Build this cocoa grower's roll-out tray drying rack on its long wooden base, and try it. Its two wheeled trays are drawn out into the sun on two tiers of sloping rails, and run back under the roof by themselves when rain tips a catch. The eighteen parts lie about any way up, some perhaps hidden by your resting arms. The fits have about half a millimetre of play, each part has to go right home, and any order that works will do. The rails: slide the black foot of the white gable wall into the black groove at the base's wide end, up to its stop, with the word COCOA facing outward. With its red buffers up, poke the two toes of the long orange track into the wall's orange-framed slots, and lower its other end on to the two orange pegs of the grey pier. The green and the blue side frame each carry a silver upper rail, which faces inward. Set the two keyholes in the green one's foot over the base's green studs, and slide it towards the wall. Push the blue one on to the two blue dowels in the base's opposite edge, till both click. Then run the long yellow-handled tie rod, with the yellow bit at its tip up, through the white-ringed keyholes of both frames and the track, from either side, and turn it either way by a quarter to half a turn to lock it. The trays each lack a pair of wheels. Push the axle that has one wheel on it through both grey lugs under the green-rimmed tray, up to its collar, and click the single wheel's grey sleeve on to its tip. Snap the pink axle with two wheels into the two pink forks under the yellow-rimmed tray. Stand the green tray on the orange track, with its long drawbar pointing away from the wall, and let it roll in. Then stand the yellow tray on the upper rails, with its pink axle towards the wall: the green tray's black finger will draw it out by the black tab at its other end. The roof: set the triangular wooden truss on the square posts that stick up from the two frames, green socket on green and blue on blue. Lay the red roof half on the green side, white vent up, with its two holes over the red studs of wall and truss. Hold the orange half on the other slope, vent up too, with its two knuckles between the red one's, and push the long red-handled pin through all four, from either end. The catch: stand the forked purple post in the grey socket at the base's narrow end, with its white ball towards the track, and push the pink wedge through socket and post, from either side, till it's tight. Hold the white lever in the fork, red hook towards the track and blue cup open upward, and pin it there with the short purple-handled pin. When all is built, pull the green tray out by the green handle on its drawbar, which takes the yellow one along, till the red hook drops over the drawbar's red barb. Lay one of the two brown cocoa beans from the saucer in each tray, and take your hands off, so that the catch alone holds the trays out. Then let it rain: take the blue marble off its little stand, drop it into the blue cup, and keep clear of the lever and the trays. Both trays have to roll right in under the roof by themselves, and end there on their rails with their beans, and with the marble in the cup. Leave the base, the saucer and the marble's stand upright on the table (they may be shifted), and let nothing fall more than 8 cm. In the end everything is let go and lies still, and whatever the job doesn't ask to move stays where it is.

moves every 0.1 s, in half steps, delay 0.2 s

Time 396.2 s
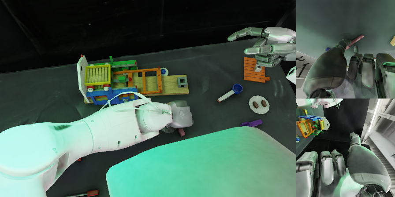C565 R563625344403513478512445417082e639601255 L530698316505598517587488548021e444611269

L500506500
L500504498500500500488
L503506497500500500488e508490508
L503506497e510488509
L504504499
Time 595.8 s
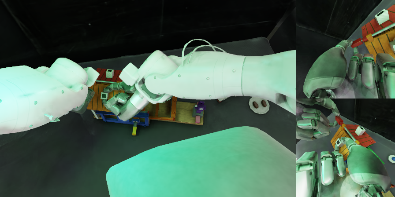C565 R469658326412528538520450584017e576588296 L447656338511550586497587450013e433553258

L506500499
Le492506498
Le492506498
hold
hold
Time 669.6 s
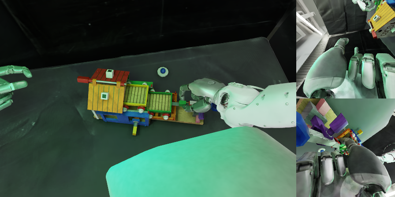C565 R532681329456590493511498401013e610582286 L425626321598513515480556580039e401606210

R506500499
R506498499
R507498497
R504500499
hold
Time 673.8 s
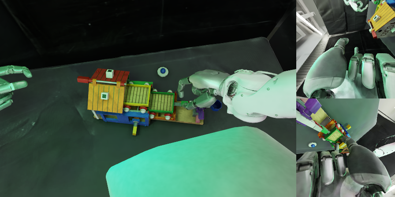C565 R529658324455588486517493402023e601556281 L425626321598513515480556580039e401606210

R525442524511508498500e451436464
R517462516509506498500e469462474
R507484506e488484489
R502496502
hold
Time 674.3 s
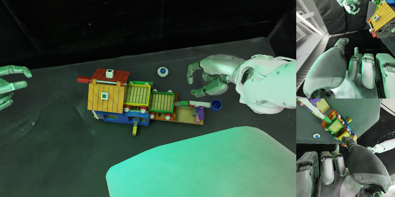C565 R533647328456590493511498401023e590541275 L425626321598513515480556580039e401606210

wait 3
R508506510498506500500e503504505
R533522534496526501500e507516514
R568546561492550500500e511532525
R608570576489570495500e515544532
R643590574485584493500e520556537
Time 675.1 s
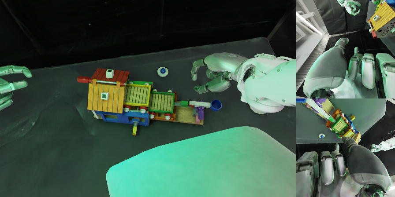C565 R539650333456590498497496400023e590544277 L425626321598513515480556580039e401606210

R674606554482594490500e522564538
R694616522478598487500e523568534
R698614488477596484500e524570528
R684602458477588484500e524564522
R657584442479576485500e519556515
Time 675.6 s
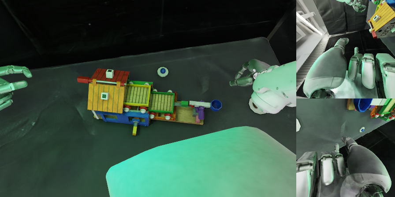C565 R582675346471594515424487437023e595558285 L425626321598513515480556580039e401606210

R617560445484556488500e514542509
R568534464492534492500e509526504
R526512485497512497500e504510501
R505502497
hold
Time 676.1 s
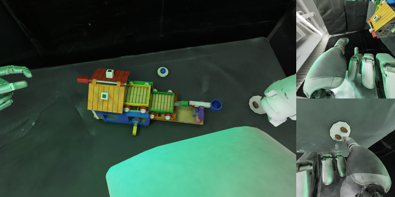C565 R613692335489599513402491485023e599570289 L425626321598513515480556580039e401606210

hold
hold
R500508500
R498514502
R498514502
R500512502e482510508
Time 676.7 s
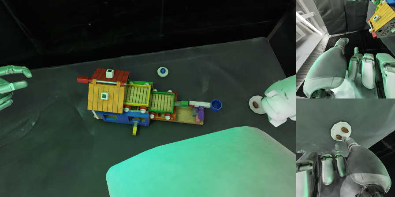C565 R613693335488599512402490485023e599571289 L425626321598513515480556580039e401606210

R500512502500502500500e479510510
R498508502
R500508500
R500510500
R498510502
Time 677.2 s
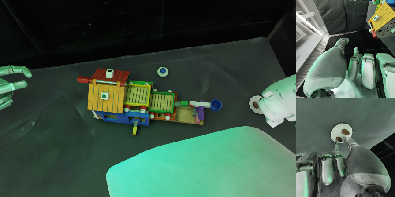C565 R613695336489599512401490486023e597573290 L425626321598513515480556580039e401606210

R500508502
R500506500e487506505
R498506500e484506507
R498508502
R500508502
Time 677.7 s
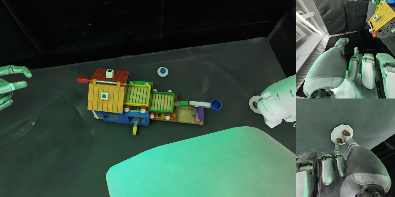C565 R613698336488599513401490486023e595575291 L425626321598513515480556580039e401606210

R500508502
R498506500
R498506502500500500493
R500506502500500500493
R498508502
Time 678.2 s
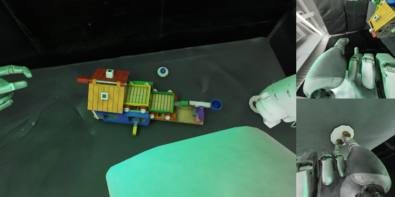C565 R613699337489599513401491486022e594577292 L425626321598513515480556580039e401606210

R496508499e487506505
R497506497498500502482e487504505
R495506497498498502482
R493504496497498503489
R495504497498500502489
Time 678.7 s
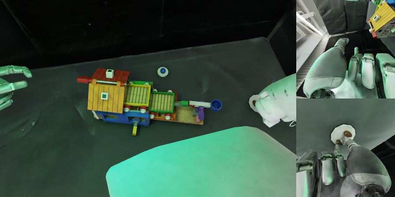C565 R614699337490599514401492487013e593577292 L425626321598513515480556580039e401606210

R495504495498500502489
R497504495
R497504495
R497504495
R497504495
R495504495
R495504495
R497504495
R497504495
R497504495
R497504495
R497504495
R497504495
R497504495
R497492495
R497480495
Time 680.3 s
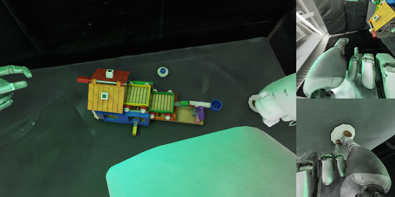C565 R613699338490599513401491487013e593577292 L425626321598513515480556580039e401606210

R500482500
R500482502
R500476500
R500480502
R500490502
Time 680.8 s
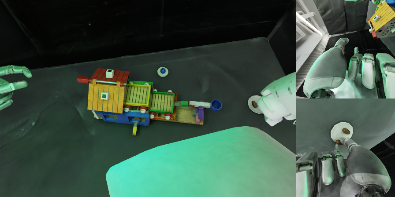C565 R613695337489599512401490487013e593573292 L425626321598513515480556580039e401606210

R498494500
hold
hold
hold
hold
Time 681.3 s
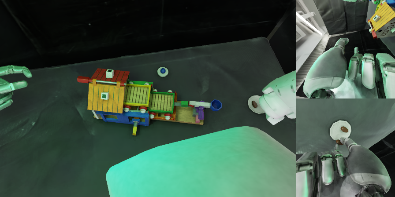C565 R613693337489599512401490487013e593570291 L425626321598513515480556580039e401606210

R489496502500496502490e500494498
R457482507499486506490e499480494
R415464513495474511490e499462487
R381442516495462513490e498448481
R361422513497452512490e498436473
R355406506500446510490e499430467
R361396499503442505490e501430461
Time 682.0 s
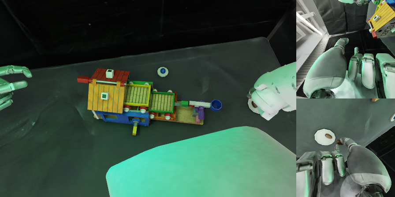C565 R593684339479598505408482465013e593562288 L425626321598513515480556580039e401606210

R375394492507440497490e502434457
R393398484510444494490e502440457
R416410481510452490490e501450459
R440432484510464490490e501464467
R465460490508478494490e501480480
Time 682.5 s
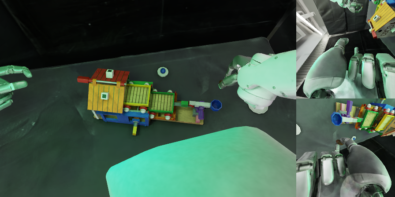C565 R560657337479598498439485422013e593546278 L425626321598513515480556580039e401606210

R488484497502492498490e500492492
hold
hold
hold
hold
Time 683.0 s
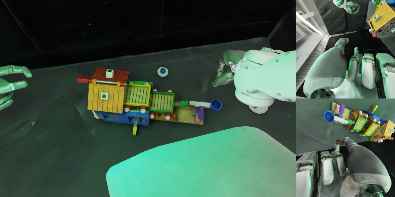C565 R554650335483599499449491414013e593542274 L425626321598513515480556580039e401606210

R490504500498496500490e497504503
R466512498498486500490e495514513
R436522493496470499490e494528527
R408530489492458500490e491540537
R389534485491452502490e488554544
R377536480493448503490e487566548
R376534478495446503490e487578548
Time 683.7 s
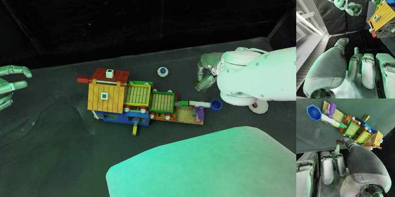C565 R537655334485598491472487405013e591549280 L425626321598513515480556580039e401606210

R382532477497448503490e488586544
R391528481501454504490e489590539
R406522491503462505490e490592533
R424520499503470503490e492590525
R445520508504478501490e494584517
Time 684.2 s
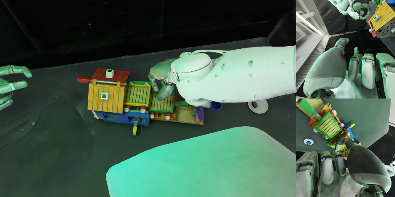C565 R506662330488598484519486403013e588569291 L425626321598513515480556580039e401606210

R462520514504484501490e496576509
R476518515502490500490e499562506
R489514512502496498490e500546502
R496510509e500528500
R499504504e500510500
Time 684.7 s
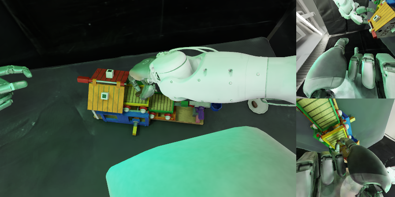C565 R494666332490599486535490407013e586588295 L425626321598513515480556580039e401606210

hold
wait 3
R500504500
R500506500
R502508500
R500508500
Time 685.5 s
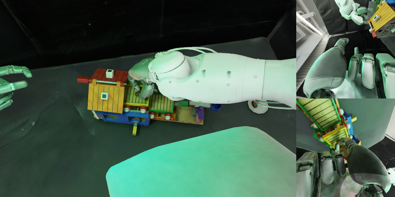C565 R494667333491599486535491407013e586591295 L425626321598513515480556580039e401606210

R500508500500498502490
R500504500e494486501
R502506500e491484502
R500504502
R500506500
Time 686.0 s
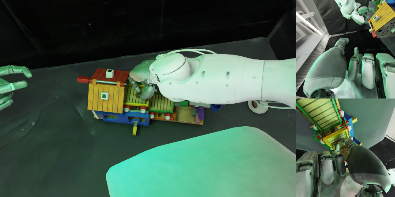C565 R494669333490599486536490407013e586590295 L425626321598513515480556580039e401606210

R500506500
R500508500
R500506500
Re494490501
Re494488501
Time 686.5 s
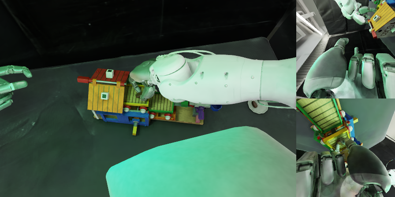C565 R494671333490599486536491407013e585590295 L425626321598513515480556580039e401606210

hold
hold
hold
R500500500500500500514
R500500500500500500507
hold
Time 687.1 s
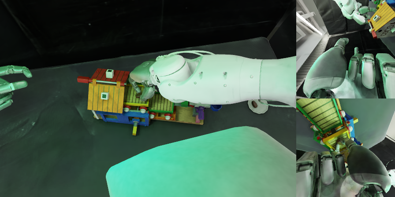C565 R494671333490599486536491407013e584589295 L425626321598513515480556580039e401606210

hold
hold
hold
R502498500500500500507
R504498501500500500507
R506498501
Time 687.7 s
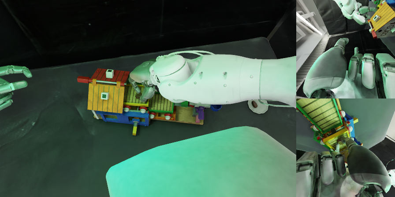C565 R494671333490599486536491407018e584589295 L425626321598513515480556580039e401606210

R504500501
hold
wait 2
R502488500
R504476501
R503470503
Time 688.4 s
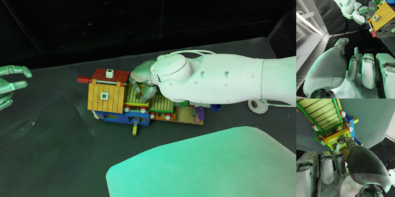C565 R495670333490599486536491407022e585588295 L425626321598513515480556580039e401606210

R503472505
R501472504
R502470502e498468498
R502482500e496474499
R500494502
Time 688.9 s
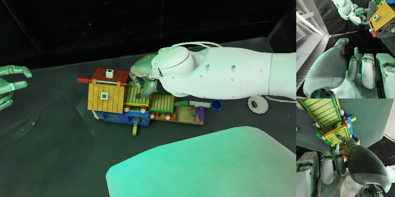C565 R496662334490598486536490407022e586584295 L425626321598513515480556580039e401606210

hold
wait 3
R503498497e500492500
R512492492498504500500e501472496
R529484488498510500500e504444491
R552480489498518498500e506422481
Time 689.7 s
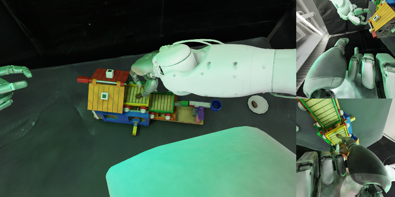C565 R497661333490598486535490407022e586579294 L425626321598513515480556580039e401606210

R579476498499530496500e509406471
R603472505499540494500e511398460
R626466513501550494500e516398448
R640462516505556495500e518404440
R642458516507558497500e519416437
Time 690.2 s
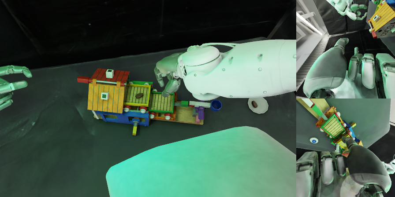C565 R520655332489598487504487401022e589556285 L425626321598513515480556580039e401606210

R628458513508554500500e516432440
R603464507508544500500e513450452
R563478502504528499500e507472469
R524490501502510500500e503490488
R504498501
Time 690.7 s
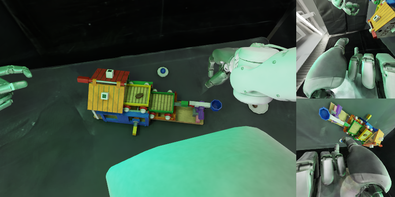C565 R548647335486599497464492407022e592540273 L425626321598513515480556580039e401606210

hold
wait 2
R509512504498506502500e499506506
R534546514494524507500e500526525
R570590524493544511500e506552546
R612626524493558511500e509574558
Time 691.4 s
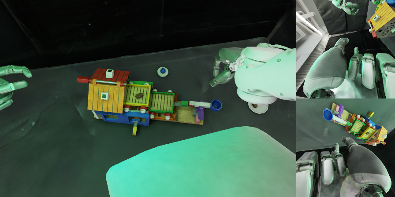C565 R552649336484599497457491410022e593542274 L425626321598513515480556580039e401606210

R649644514495566503500e511588558
R674644495497566493500e513594552
R674626476501558486500e511590540
R649594469502544482500e510574527
R596556475501526486500e507546514
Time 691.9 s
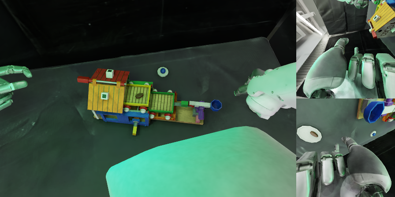C565 R587682339483598505417488446022e595560286 L425626321598513515480556580039e401606210

R538522488501510494500e503518505
R507504497
hold
hold
hold
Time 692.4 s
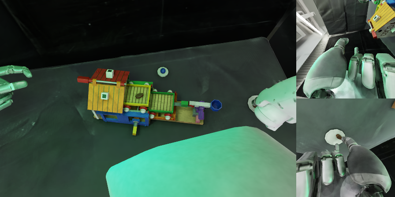C565 R604692335491599509408496460022e596570290 L425626321598513515480556580039e401606210

R500506500
R500514502
R500516502
R500514500
R498512502e484508507
R498508502e482504506
R498506500
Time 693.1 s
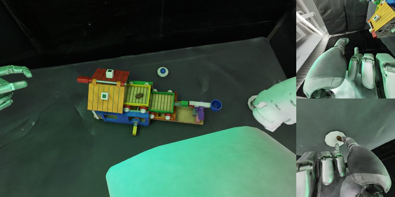C565 R604695335491599509408495461022e596572290 L425626321598513515480556580039e401606210

R500508500
R500510502498498502500
R500508502
R500506500
R498508500
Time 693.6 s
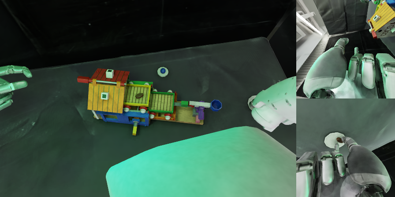C565 R604697335491599508408495460022e594574291 L425626321598513515480556580039e401606210

R498508500e487506505
R500508500e485506505
R498508502
R498506500
R498504502500500500494
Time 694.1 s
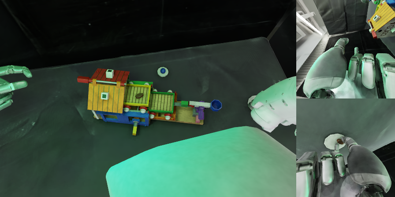C565 R604699335491599508409495460022e592575292 L425626321598513515480556580039e401606210

R499506504500500500494
R499506504
R498506502
R497504497500500500482
R497504495498500500482
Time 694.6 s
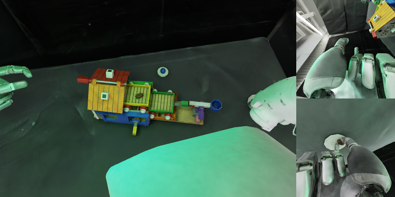C565 R604699337491599509408495460018e592577293 L425626321598513515480556580039e401606210

R498502498498500502489
R498502498498500502489
R497502497500498502489
R497504497
R498504498
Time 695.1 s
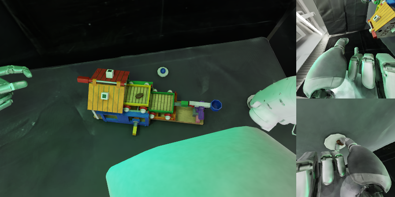C565 R604700337491599509408495460013e592577293 L425626321598513515480556580039e401606210

R498502498
R499502496
R499502496
R497502495
R499502496
R499504496
R498504498e491500502
R498502498
R499502496
R499502496
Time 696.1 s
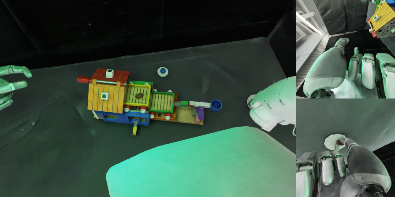C565 R604700337491599509409495460013e591577293 L425626321598513515480556580039e401606210

R497502495
R499492496
R499480496
R500482502
R500482502
R500476500
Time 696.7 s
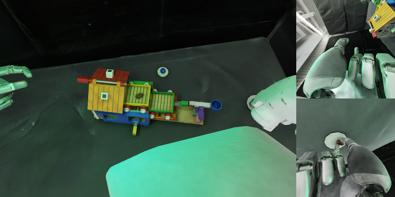C565 R604698336490599508409495460013e591574292 L425626321598513515480556580039e401606210

R500480500
R498490500
R498494500e485494501
Re487496501
hold
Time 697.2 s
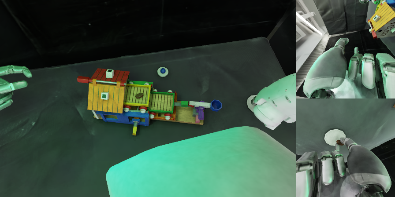C565 R604693336491599508409495460013e591571291 L425626321598513515480556580039e401606210

hold
hold
R489496502498498502490e500494498
R464484506496492509490e508480492
R430464509492480519490e518462484
R403442511490470524490e529448474
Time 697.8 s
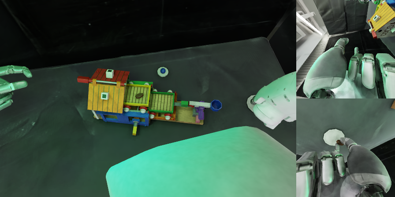C565 R601692337489599507410493458013e590568291 L425626321598513515480556580039e401606210

R387420509490462526490e535440463
R385400502491454522490e539436456
R393388494492450517490e540438450
R408384489496448509490e541444446
R427388485502450502490e537454447
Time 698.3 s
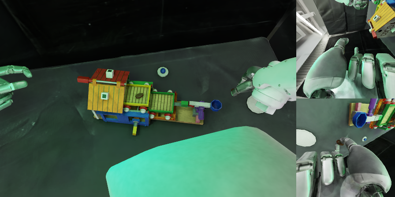C565 R574673337470595489433471432013e598555282 L425626321598513515480556580039e401606210

R450402484505458497490e532462452
R468424488505468495490e525474463
R483454494505480495490e516486477
R495482497502494498490e506494491
hold
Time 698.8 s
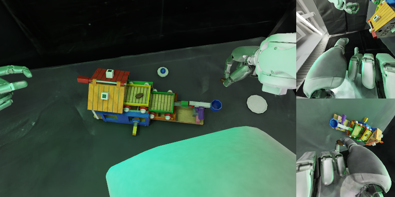C565 R559649334477595480463472411013e605545271 L425626321598513515480556580039e401606210

hold
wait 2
R495504503500496498490e497504505
R482518506503486495490e490512518
R463536510506476491490e479526536
R440552511509466490490e472540549
